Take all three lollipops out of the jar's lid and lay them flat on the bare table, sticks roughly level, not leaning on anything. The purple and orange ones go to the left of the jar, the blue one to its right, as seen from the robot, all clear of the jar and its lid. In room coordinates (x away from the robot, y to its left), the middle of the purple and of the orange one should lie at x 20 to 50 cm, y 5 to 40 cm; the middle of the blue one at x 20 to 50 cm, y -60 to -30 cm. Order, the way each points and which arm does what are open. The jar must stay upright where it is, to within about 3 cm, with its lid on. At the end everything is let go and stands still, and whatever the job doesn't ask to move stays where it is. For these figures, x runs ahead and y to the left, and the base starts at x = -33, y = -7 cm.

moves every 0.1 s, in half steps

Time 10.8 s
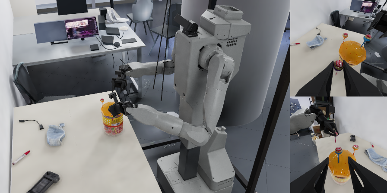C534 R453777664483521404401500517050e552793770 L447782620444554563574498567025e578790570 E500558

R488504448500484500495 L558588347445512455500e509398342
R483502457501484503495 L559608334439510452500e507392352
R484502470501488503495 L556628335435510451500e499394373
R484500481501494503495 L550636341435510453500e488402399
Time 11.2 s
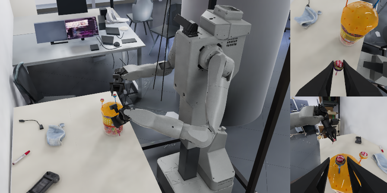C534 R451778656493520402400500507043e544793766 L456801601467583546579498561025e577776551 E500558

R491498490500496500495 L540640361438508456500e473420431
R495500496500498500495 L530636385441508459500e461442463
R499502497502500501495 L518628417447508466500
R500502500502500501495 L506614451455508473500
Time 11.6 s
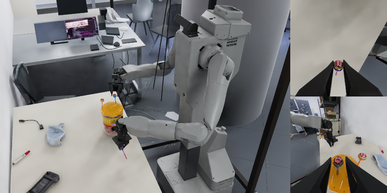C534 R450778655494520402400500506036e542793766 L465831579495599509583499556025e571766545 E500558

R500502500500500500495 L495590479467508480500
R500502500500500500495 L493578497474508483500
R500500500500500500495 L490554503488504493500
R500498500500500500495 L490538503e494530532
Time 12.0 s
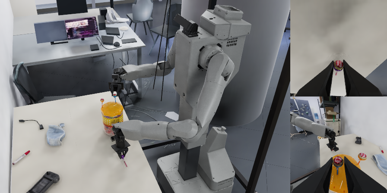C534 R450778655494520402400500506028e542793766 L464845578504600494585500553025e563767550 E500558

R500484500500500500495 L497522501e506528524
R500468500500500500495 L504520500
R500456500500500500495 L513520510501500496519
R498450499499500502495 L507510505501500498519
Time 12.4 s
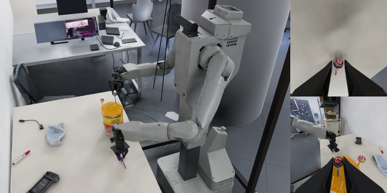C534 R451774655494521402400500506024e541792766 L464847577504600493585501553037e563770552 E500558

R498466499499500502495 L500504504500500500511
R500486500499500502509 L500502504
L500500504
L500500504
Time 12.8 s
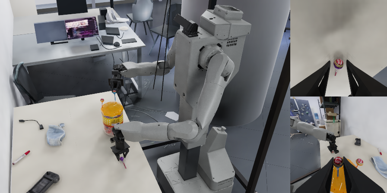C534 R450771655494521402400499506024e538791767 L464847577504600493585500553043e564770552 E500558

hold
R481500527514496497500 L497472503502500501500
R461502556527494496500 L495442507506500502500
R435510578538494502500 L492410516521500513500
R443508563530498505500 L488432497516498515500
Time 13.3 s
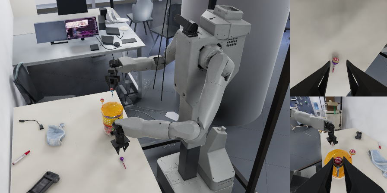C534 R443772665498538408400500502024e530783774 L462836583499600503585499553043e565769550 E500558

R445522564533496502500 L497434492519496516500e544512485
R467522545526494499500 L505468498514498508500e532520500
R447546563537496499500 L511460532525498512500
R430562584548494504500 L501436546533496519500
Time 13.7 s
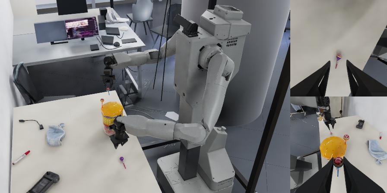C534 R437779674503555416400501497024e522774780 L460826582490599514583500555043e570771549 E500558

R426584591558492506500 L493410562542498525500
R430582584554492506500 L490418558539498526500
R452544550533496504500 L494458536522498515500
R461556540532496506500 L495464552525498514500
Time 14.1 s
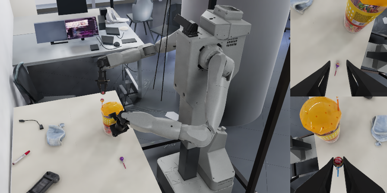C534 R426797689505581442400501493024e511762783 L456807591472588537581502558043e577776551 E500558

R462590547545492507500 L488450579535500520500e516554558
R459618550555490507500 L478432594542498530500e514566579
R459612540553490508500 L476438604540498529500
R463606522548490508500 L478450612544500526500
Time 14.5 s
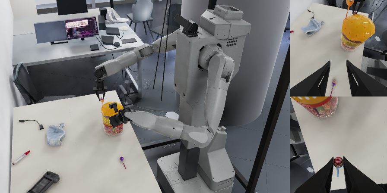C534 R419823701503598480401500485024e504762777 L451793608455567559580501560043e579787565 E500558

R471606514546492509500 L472450609543498528500
R483596506538494508500 L466454607540496529500
R490582498530494505500 L467458612540498529500
R493560497516496502500 L464468608539498526500
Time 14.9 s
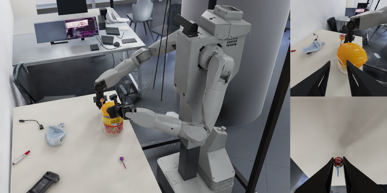C534 R417843704500600507402501479024e500766767 L443783628442537572578501562043e578797585 E500558

R490540494 L460478600537498525500
R493520495 L464494576522498515500
R497510503 L470504559509500504500
R498504499500500500519 L483502528
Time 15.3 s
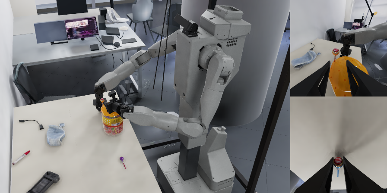C534 R416847703499600507402501479024e500768764 L438783644440522577578498562043e576800600 E500558

R498502499499500502519 L488494502
R498502499499500502511 L495494491
L498498495
hold
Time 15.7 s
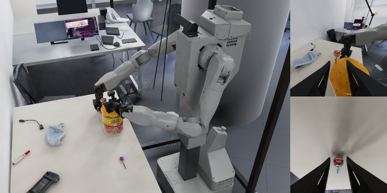C534 R416847703498600507402500479042e500768764 L436783644439521576578498563043e574800601 E500558

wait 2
R502486501 L484502513
R499470502 L467502528
R500444500 L462504537
R494424504 L466498547
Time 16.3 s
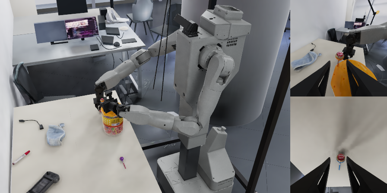C534 R418842703500600507402501479042e500766766 L431784647438522576577499563043e570799603 E500558

R490418503 L477500536502500501495
R486424503 L482500523502500501495
R492448503 L490500513500500500495
R495468502 L494500509500500500495
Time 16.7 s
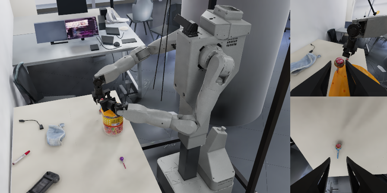C534 R416829703498600506402500479042e498761769 L428785651438522575577499564037e568798606 E500558

R497486501 L498498506500500500495
R498494499e491484505 L500498504502500501495e500498489
Re491482507 L500496504502500501495e500498489
R496492500 L501496503500502500495
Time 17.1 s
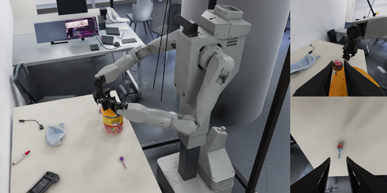C534 R417829703499600508402501478042e497759770 L428784652438521576577499564028e567798605 E500558

R491488501 L500500496500500500495
R496492500 L500498500500500500495
L501480503500500500495
L500462500500500500495
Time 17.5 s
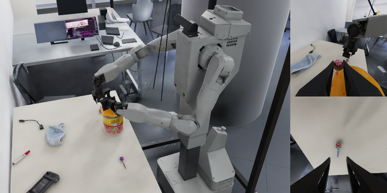C534 R416827703498600507402500479042e497759771 L428784652438522575577499564025e567798605 E500558

L500446500500500500495
Re492488503 L499442502500500500509
Re492488503 L499462502
R496494500 L500484504
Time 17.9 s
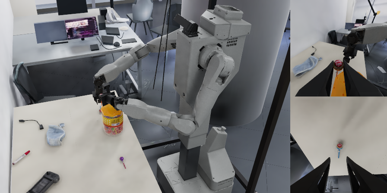C534 R416828703499600507402500479042e496758771 L428774651437522575577500564025e565796604 E500558

R496496500 L501498503
hold
R502504501
R503502499
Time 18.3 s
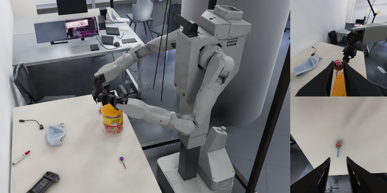C534 R416828703498600507402500479042e496757771 L428773651437522575577500564025e564796604 E500558

hold
hold
hold
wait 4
L508502469491502494500
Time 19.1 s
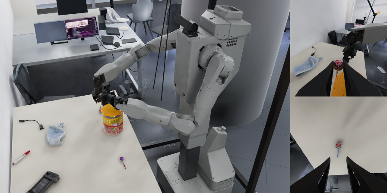C534 R416827703498600507402500479042e496757771 L428774651438523575577499563025e564796602 E500558

L515502435482504486500
L519510385468502479500
L517506352460500476500
L522522347456502474500
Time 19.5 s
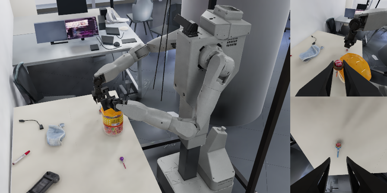C534 R416827703498600507402500479042e496757771 L433778633447546571579498561025e563790585 E500558

L524540346453504471500e495432360
L526560347452504468500e498426370
L522570341452502468500e499424382
L520580345452500470500e499426399
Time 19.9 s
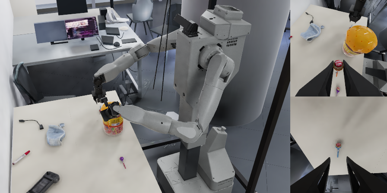C534 R416827703498600507402500479042e496757771 L439791608463575555582498557025e562778563 E500558

L518582357453500473500
L515588381456502474500
L513594396458504475500
L510602414458504475500
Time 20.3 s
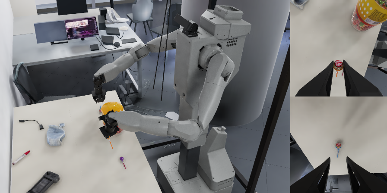C534 R416827703498600507402500479042e496757771 L443809587480593532583499556025e561769553 E500558

L510608420458504475500
L505610439460504476500
L500610457462504476500e452504546
L495592485472504483500e456514556
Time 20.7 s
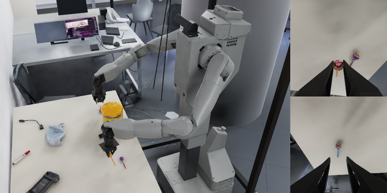C534 R416827703498600507402500479042e496757771 L447836571500600500584500555025e553766557 E500558

L494580504481504488500
L497562507491504494500
L495544502
L495520502
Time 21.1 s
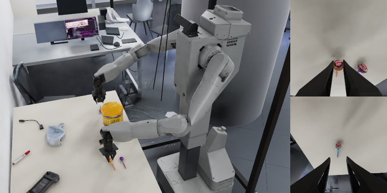C534 R416827703498600507402500479042e496757771 L446847573504600494585499553025e549769564 E500558

L498510499
L497504501500500500519
L498502499500500500519
L497500503500502500514
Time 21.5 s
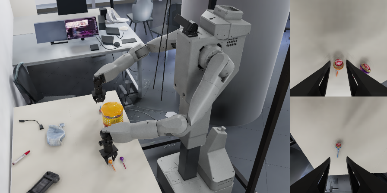C534 R416827703498600507402500479042e496757771 L446848571505600494584499554043e549769564 E500558

L496498505499502502505e503508508
L496476505e504504500
L500458504
L503434503
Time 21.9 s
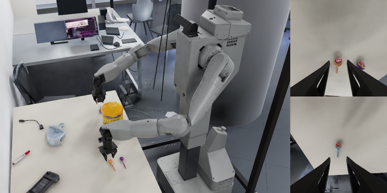C534 R416827703498600507402500479042e496757771 L445844573504600494585500552046e549769564 E500558

L500414489
L497416480
L490426477
L496462488
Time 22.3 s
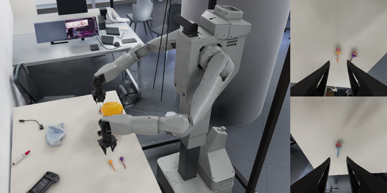C534 R416827703498600507402500479042e496757771 L445828573503600495585500553046e550764558 E500558

L498488493
L504502495
L505504498
L504504495
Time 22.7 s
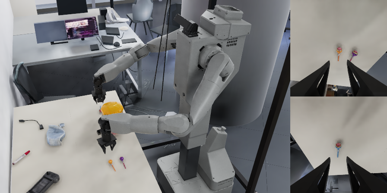C534 R416827703498600507402500479042e496757771 L444827573503600494585501552046e549763557 E500558

L504502495
L504502495
L501500496
hold
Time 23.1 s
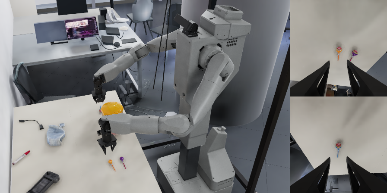C534 R416827703498600507402500479042e496757771 L445827572503600494585501553046e550763557 E500558

hold
hold
hold
hold
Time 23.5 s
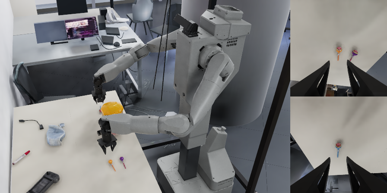C534 R416827703498600507402500479042e496757771 L445827572503600494585501553046e550763557 E500558

hold
hold
hold
hold
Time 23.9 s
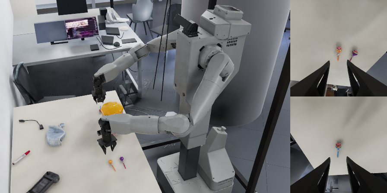C534 R416827703498600507402500479042e496757771 L445827572503600494585501553046e550763557 E500558

hold
hold
hold
hold
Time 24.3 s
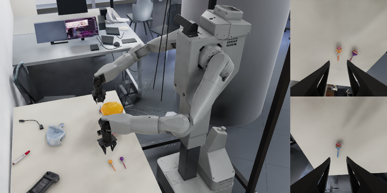C534 R416827703498600507402500479042e496757771 L445827572503600494585501553046e550763557 E500558

done
